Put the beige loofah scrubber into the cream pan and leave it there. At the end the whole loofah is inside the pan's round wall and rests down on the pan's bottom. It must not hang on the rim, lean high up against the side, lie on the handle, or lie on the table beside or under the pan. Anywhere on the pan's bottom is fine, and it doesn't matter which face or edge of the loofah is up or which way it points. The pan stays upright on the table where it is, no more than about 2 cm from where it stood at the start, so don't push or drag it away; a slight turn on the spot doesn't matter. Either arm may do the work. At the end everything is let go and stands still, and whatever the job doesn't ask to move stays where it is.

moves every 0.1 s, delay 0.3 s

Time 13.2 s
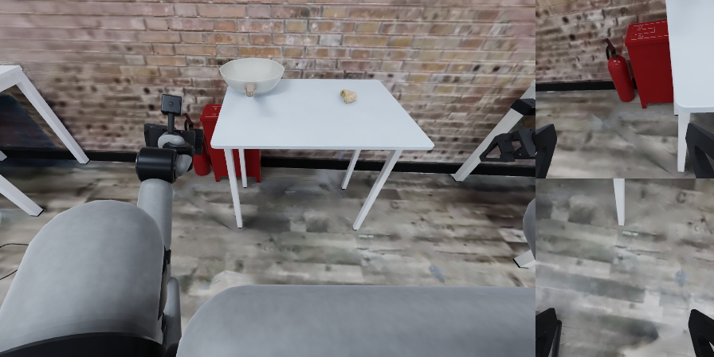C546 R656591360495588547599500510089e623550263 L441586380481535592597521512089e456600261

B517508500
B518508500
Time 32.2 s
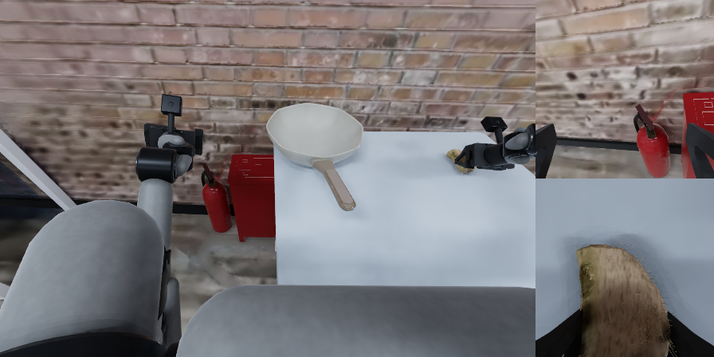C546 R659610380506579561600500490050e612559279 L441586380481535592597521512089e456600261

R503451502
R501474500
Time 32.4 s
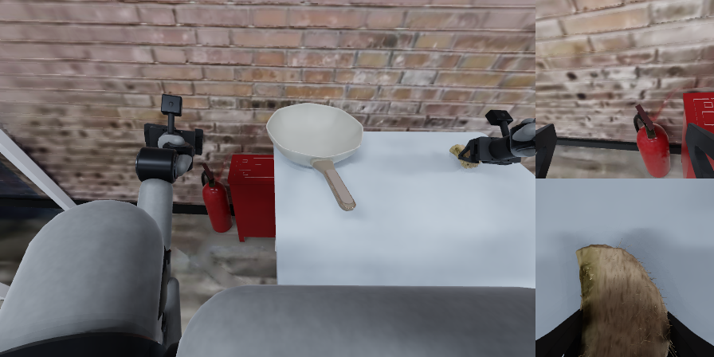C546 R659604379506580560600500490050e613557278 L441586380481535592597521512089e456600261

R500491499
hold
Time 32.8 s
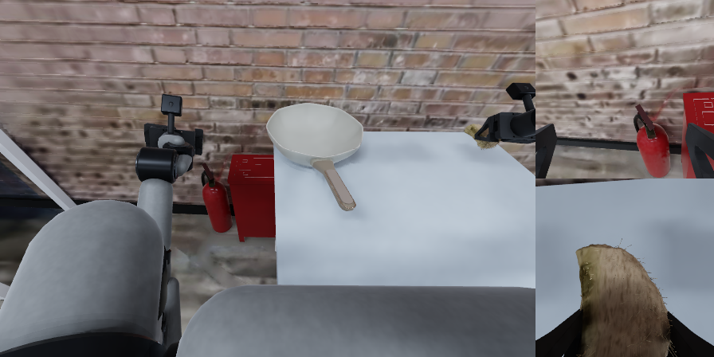C546 R660589380507578562600499490050e615551278 L441586380481535592597521512089e456600261

R500497499
R500498499
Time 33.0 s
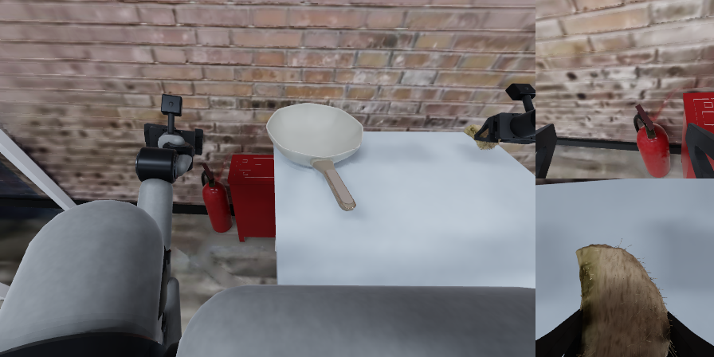C546 R660589380507578562600499490050e615551278 L441586380481535592597521512089e456600261

R501498500
hold
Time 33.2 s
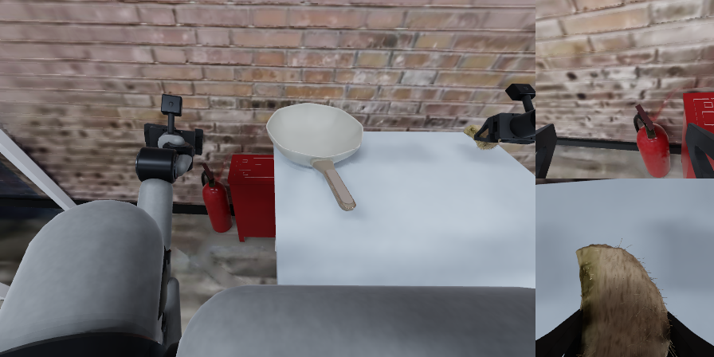C546 R660589380506578562599500490050e615551278 L441586380481535592597521512089e456600261

hold
R488496502499498499490
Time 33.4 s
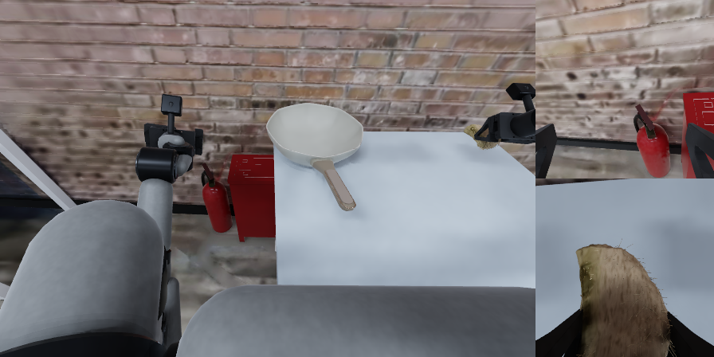C546 R660589380506578562600500490050e615551278 L441586380481535592597521512089e456600261

R477492503499495498490
R460487507499491496490
R454487507497490494490
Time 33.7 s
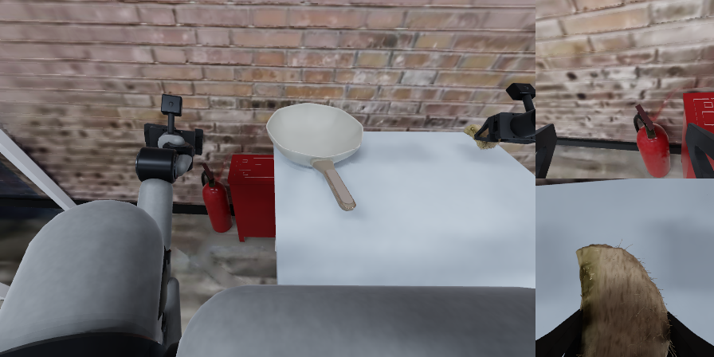C546 R659589380506579561600500490050e615552278 L441586380481535592597521512089e456600261

R447491507496490494490
R445491508497490495490
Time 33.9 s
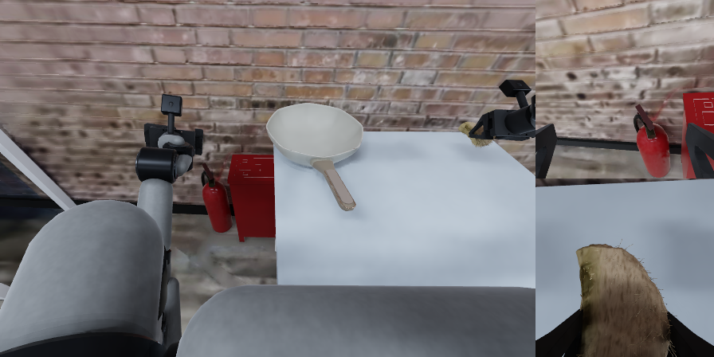C546 R651585381504579562600498496050e615552277 L441586380481535592597521512089e456600261

R444489510498489495490
R442490510498488495490
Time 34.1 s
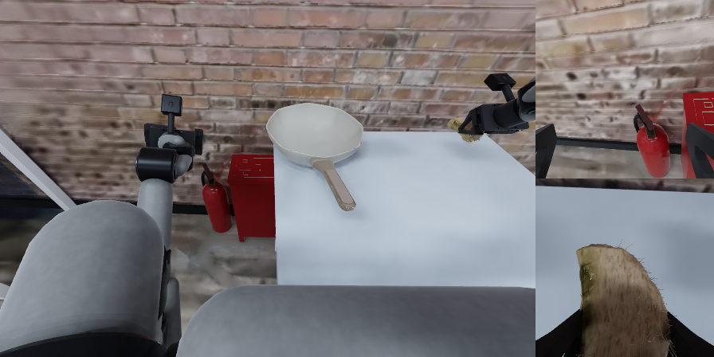C546 R641584382503581559600493504050e615553277 L441586380481535592597521512089e456600261

R443490510498487494490
R443490511497487494490e494482513
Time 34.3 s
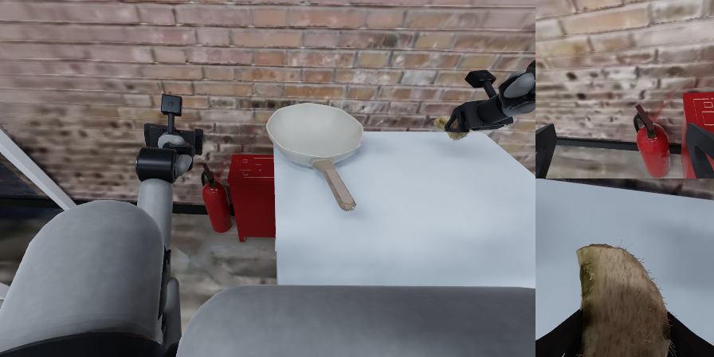C546 R630582384502582558599490511049e614553278 L441586380481535592597521512089e456600261

R443491511497487493490e491479515
R443488511498486494490
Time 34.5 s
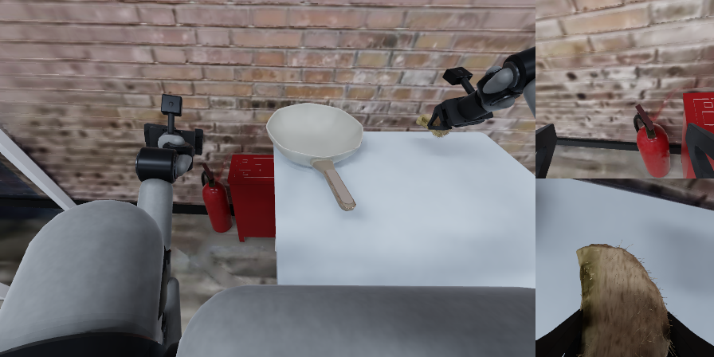C546 R621581385500583556598488518049e613552280 L441586380481535592597521512089e456600261

R446491511498487493490
R443494511498487494490
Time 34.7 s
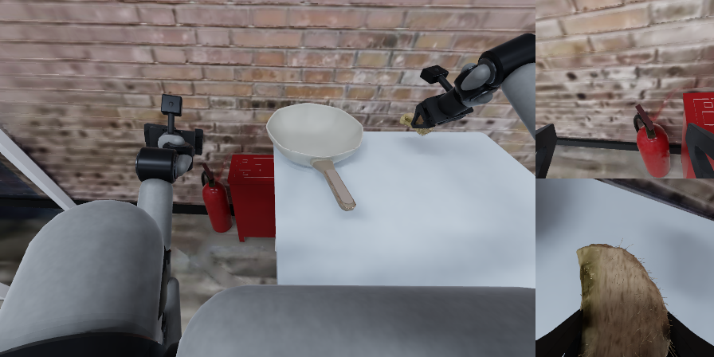C546 R606580387497585553594484531049e612548283 L441586380481535592597521512089e456600261

R441495511498487495490
R442495510497487494490
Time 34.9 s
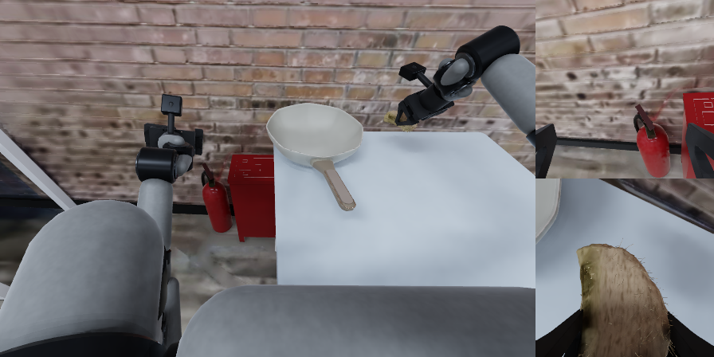C546 R596579389497586551590479539049e609545287 L441586380481535592597521512089e456600261

R442494510497487494490
R441493511498487494490
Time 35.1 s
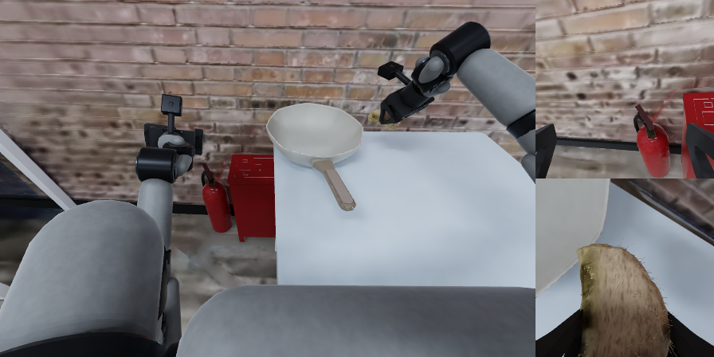C546 R584579391496587549585477548049e605542291 L441586380481535592597521512089e456600261

R440494512499486494490
R438497512498485494490e462473519
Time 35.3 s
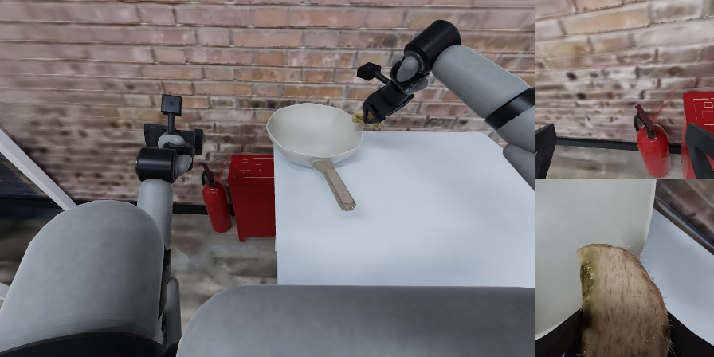C546 R573580392496589546579475556049e600539295 L441586380481535592597521512089e456600261

R444503512498485494490e462476516
R451506512498486495490
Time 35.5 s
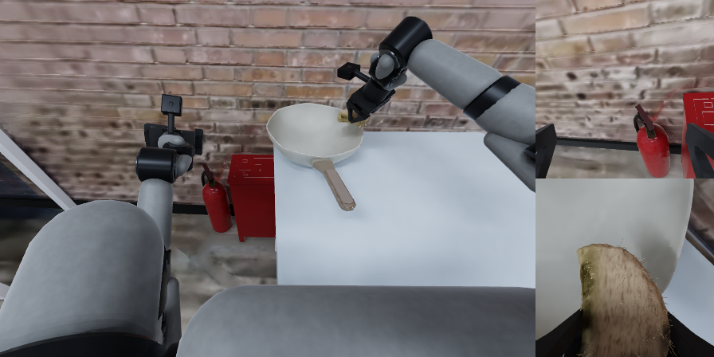C546 R563580394496590543573473563049e593535299 L441586380481535592597521512089e456600261

R467519511499489496490
R478530509499492497490
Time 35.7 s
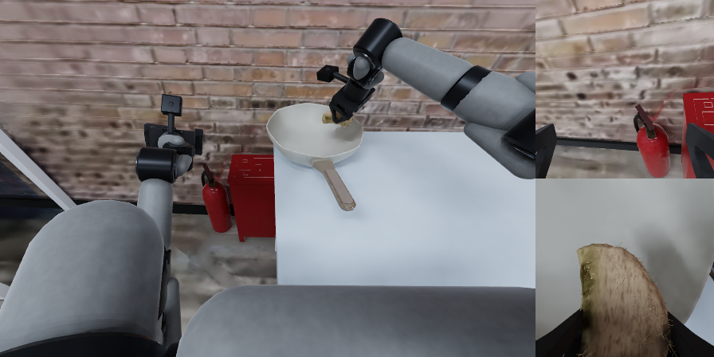C546 R552582396495591540565472570049e586531302 L441586380481535592597521512089e456600261

R489539507498493497490
R495543506498494497490
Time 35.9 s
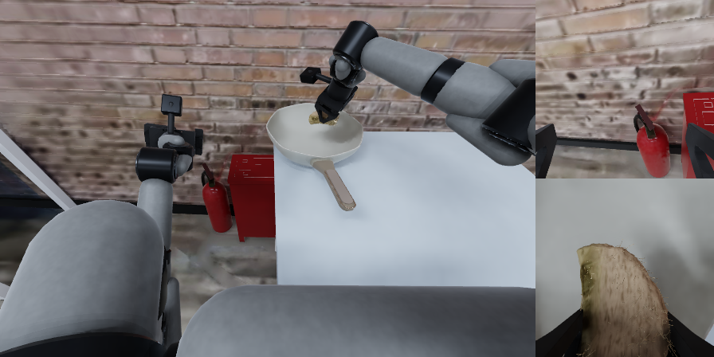C546 R544584398495592540559470575049e580530304 L441586380481535592597521512089e456600261

R496535506499495498490
R494527505499496499490
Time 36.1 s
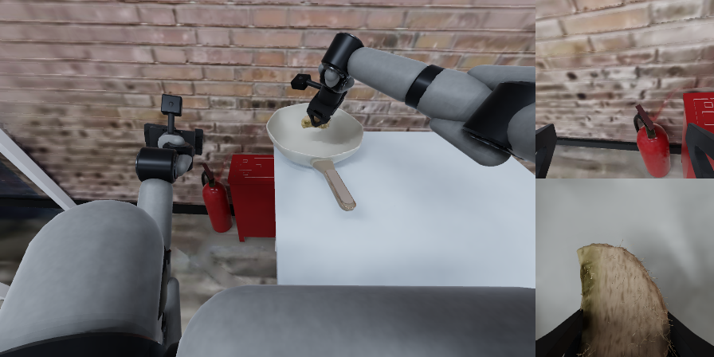C546 R543591400495592539555470578049e577532306 L441586380481535592597521512089e456600261

R494521505
R494517506
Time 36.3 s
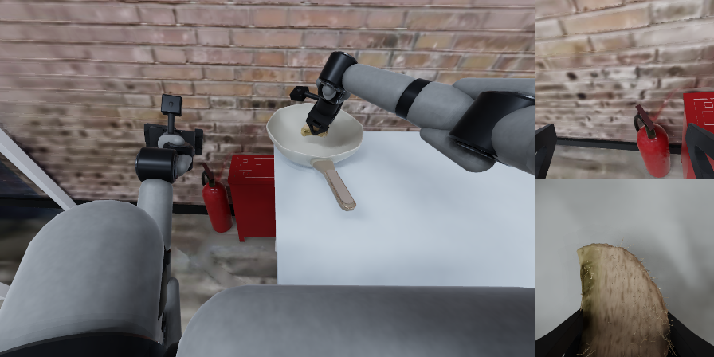C546 R543599401496592538553470579049e575535306 L441586380481535592597521512089e456600261

R494512505
R494508504
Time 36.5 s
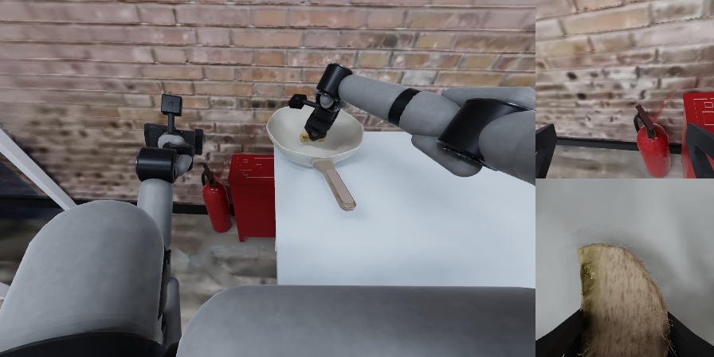C546 R543603402496593537551470580049e572537307 L441586380481535592597521512089e456600261

R495503503
R496502501
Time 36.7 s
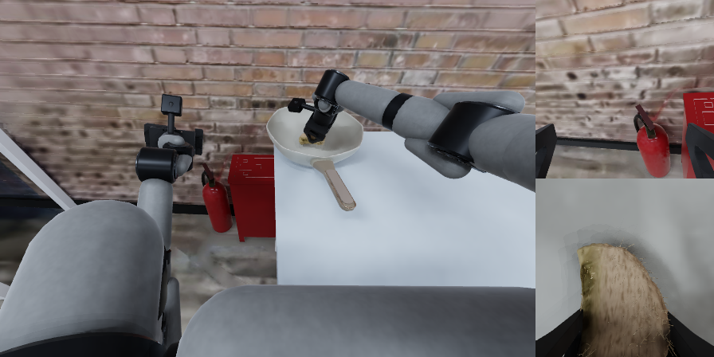C546 R543606403496593537551470580049e570538307 L441586380481535592597521512089e456600261

R497502499
R497502499
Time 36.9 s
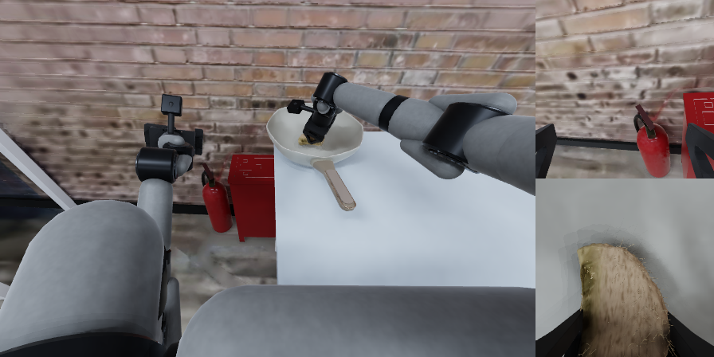C546 R543606404496593538551470580049e569538308 L441586380481535592597521512089e456600261

R497502500
R498502500
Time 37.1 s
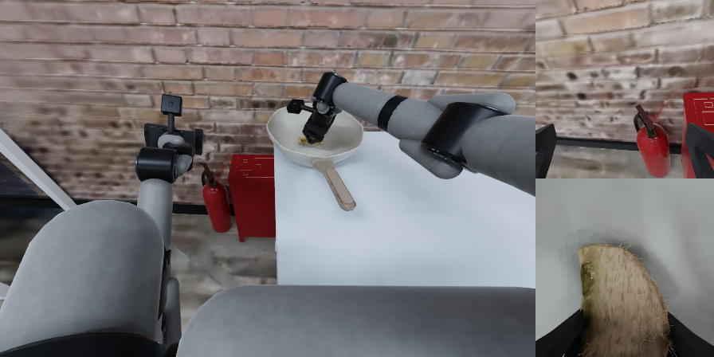C546 R543606404496593538551470580049e569538308 L441586380481535592597521512089e456600261

R497501499
R498501498
R499501499
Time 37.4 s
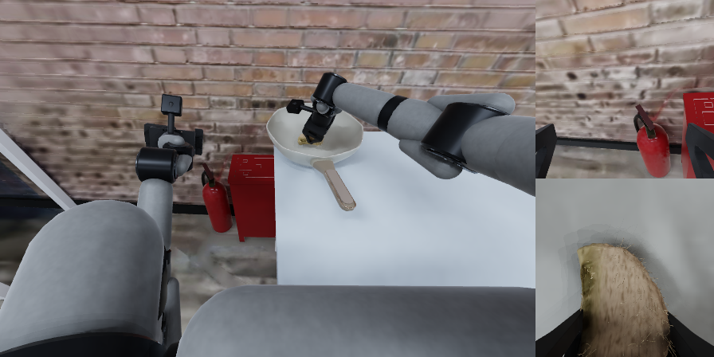C546 R542606404496592538551469581049e569538308 L441586380481535592597521512089e456600261

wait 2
R498500499500500500528
R498500499500500500528
R499500499500500500524
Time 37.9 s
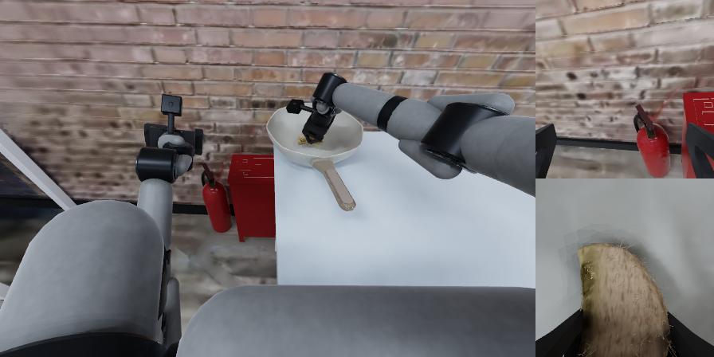C546 R542606405496592538551469581049e569538308 L441586380481535592597521512089e456600261

R501496502501500500506
R502494502
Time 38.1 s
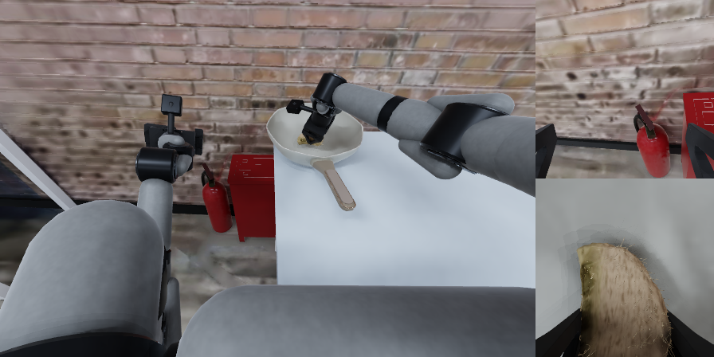C546 R542608404495593537551470581070e569539308 L441586380481535592597521512089e456600261

R501495502
R501496501
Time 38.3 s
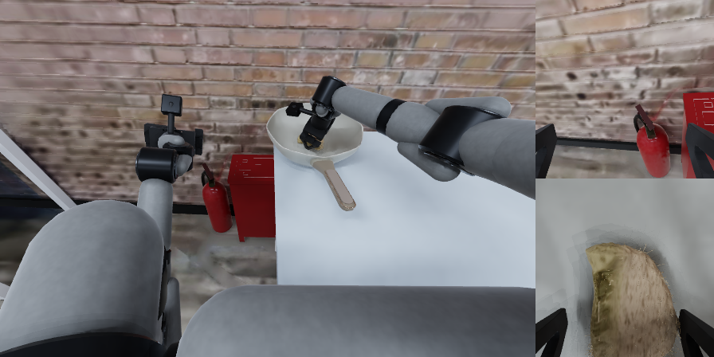C546 R542609404495593537551471581075e569539308 L441586380481535592597521512089e456600261

R502490498
R502483494
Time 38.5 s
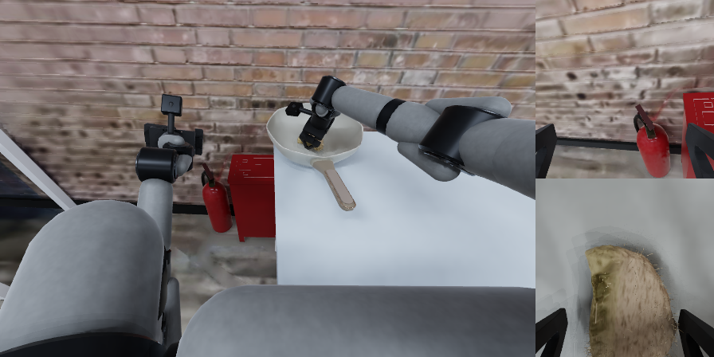C546 R541608404495593537551470581075e569539308 L441586380481535592597521512089e456600261

R504469489
R505461485
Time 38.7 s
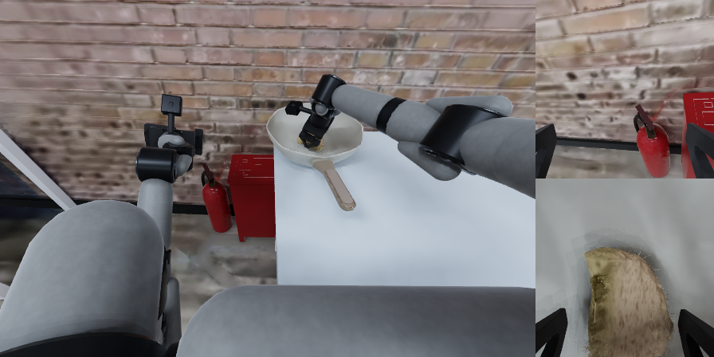C546 R541607403494593537550471581075e570538307 L441586380481535592597521512089e456600261

R508456483
R509455481
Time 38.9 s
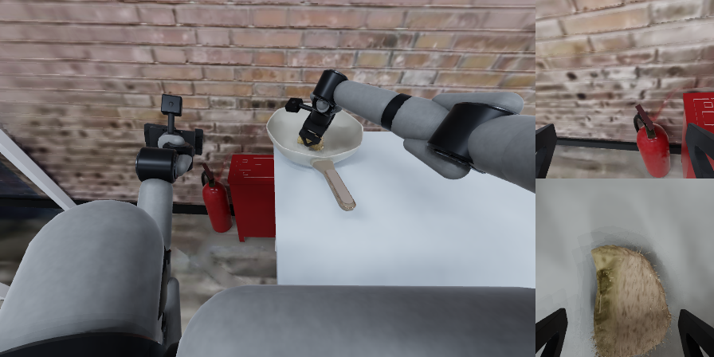C546 R540602401494593537550471582075e573536307 L441586380481535592597521512089e456600261

R508456479
R508458479
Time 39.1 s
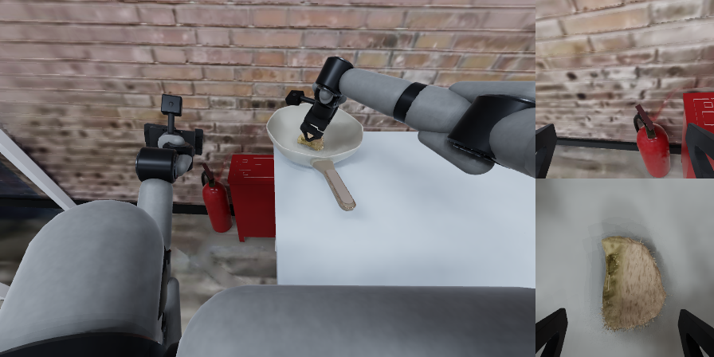C546 R541593398494593537550471581075e578532305 L441586380481535592597521512089e456600261

R506466482
R505474486
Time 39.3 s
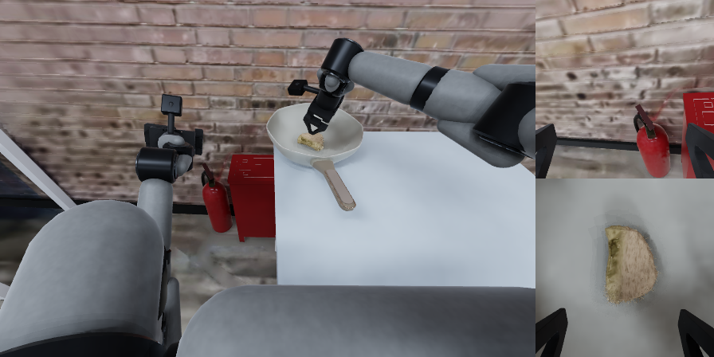C546 R541586395494592538550470581075e581529304 L441586380481535592597521512089e456600261

R504488492
R503498496
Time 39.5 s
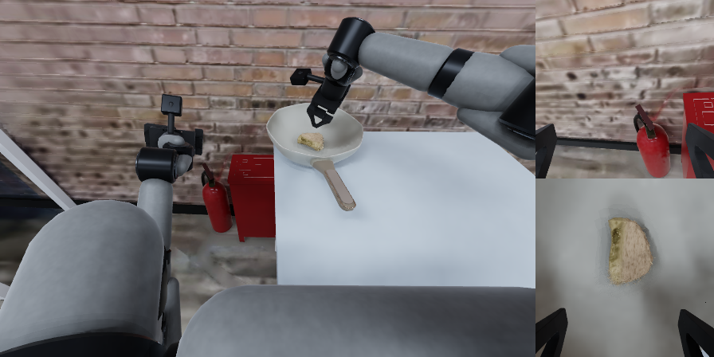C546 R542576390494592539550469581075e585524301 L441586380481535592597521512089e456600261

R502502497
R501502497
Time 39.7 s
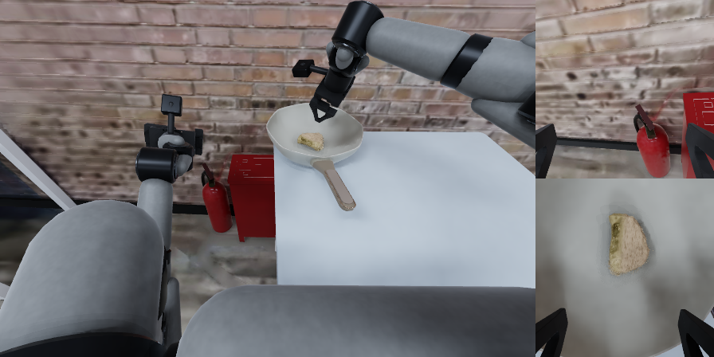C546 R543572389495592539550469581075e586521301 L441586380481535592597521512089e456600261

R501502498
R501502498
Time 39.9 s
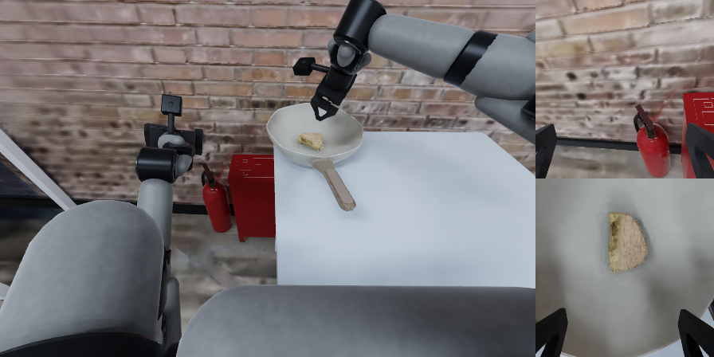C546 R543572389495592539550469581075e586521300 L441586380481535592597521512089e456600261

R501502498
hold
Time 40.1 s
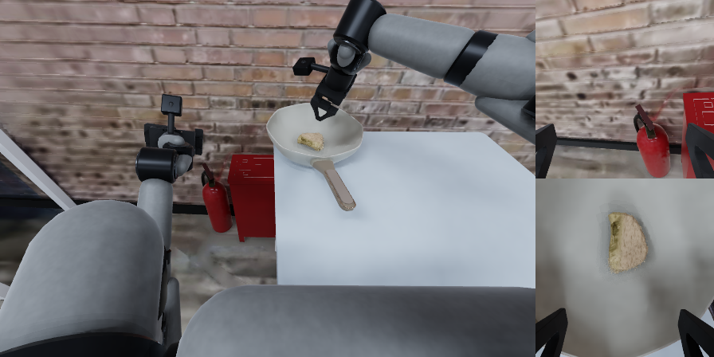C546 R543572389495592539550469581075e587521300 L441586380481535592597521512089e456600261

hold
hold
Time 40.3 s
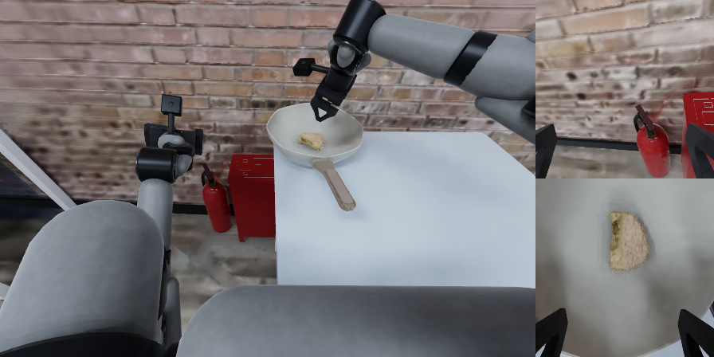C546 R543573388495592538550469581075e587521300 L441586380481535592597521512089e456600261

hold
hold
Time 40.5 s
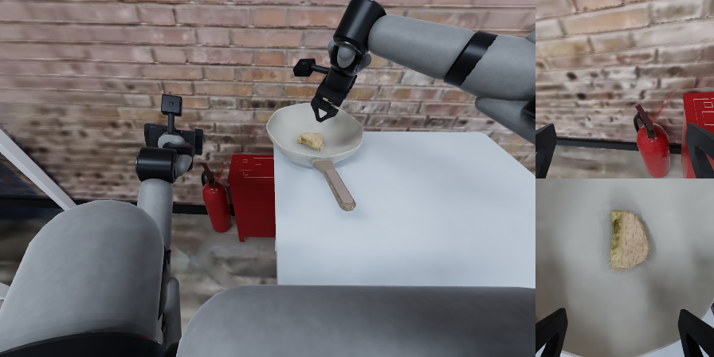C546 R543573388495592538550469581075e587521300 L441586380481535592597521512089e456600261

hold
hold
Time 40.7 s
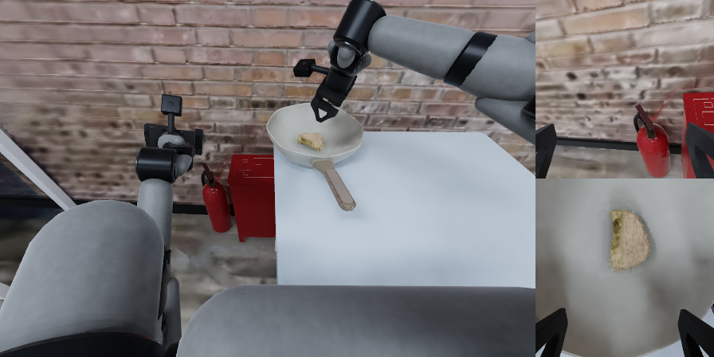C546 R543573388495592538550469581075e587521300 L441586380481535592597521512089e456600261

hold
hold
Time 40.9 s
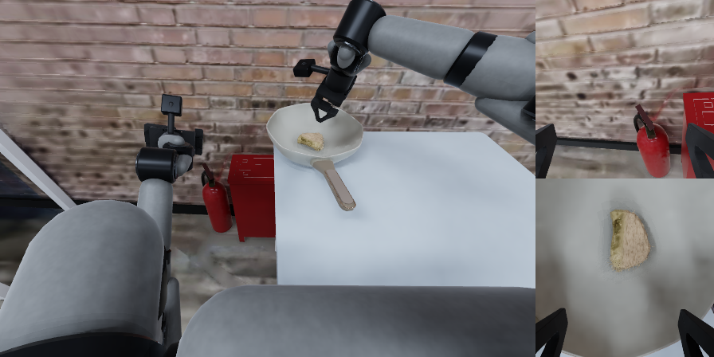C546 R543573388495592538550469581075e587521300 L441586380481535592597521512089e456600261

hold
hold
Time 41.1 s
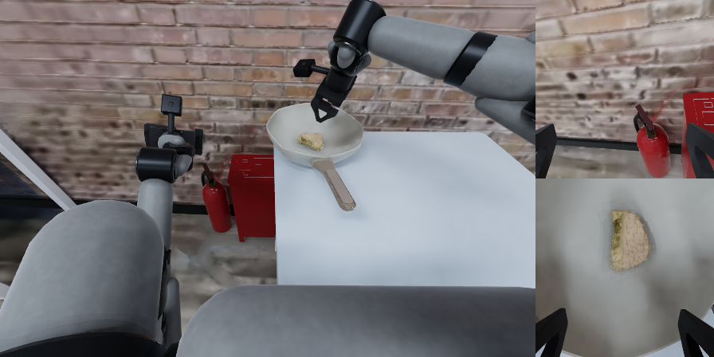C546 R543573388495592538550469581075e587521300 L441586380481535592597521512089e456600261

hold
hold
